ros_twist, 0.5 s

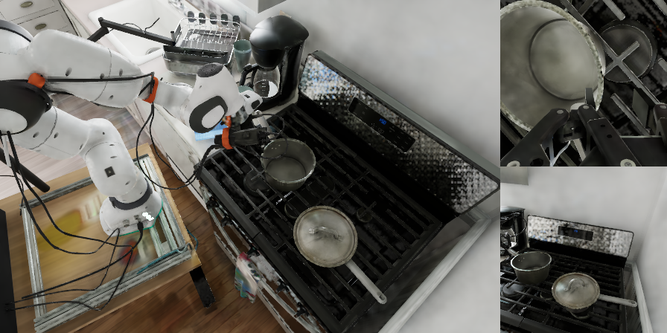R 426 -94 176, 29 -20 -94, -77 53 -35, 43. Camera 132 -601 976, 26 48 -84, 88 -47 0

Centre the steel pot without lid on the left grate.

twist: {linear: {x: 0.048, y: -0.024, z: -0.062}, angular: {x: -0.02, y: -0.05, z: -0.02}}
gripper: {position: 0.038}
